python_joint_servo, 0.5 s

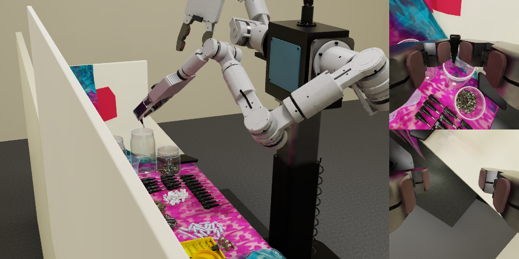R joints 101 37 111 99 -53 96 -23, 256 -522 408, 30 -3 -95, 61 -76 22, 101. L joints -142 -108 158 -91 -24 78 -32, 574 -224 240, 41 -61 -68, -83 -56 0, 18. Camera 1044 1641 870, -33 -88 -34, -94 35 0
right.servo_j([1.771, 0.638, 1.935, 1.732, -0.932, 1.673, -0.396])
right.gripper.move(0.101)
left.servo_j([-2.475, -1.884, 2.759, -1.581, -0.414, 1.357, -0.565])
left.gripper.move(0.018)

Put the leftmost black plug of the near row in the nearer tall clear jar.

left.servo_j([-2.401, -1.916, 2.782, -1.538, -0.342, 1.324, -0.548])
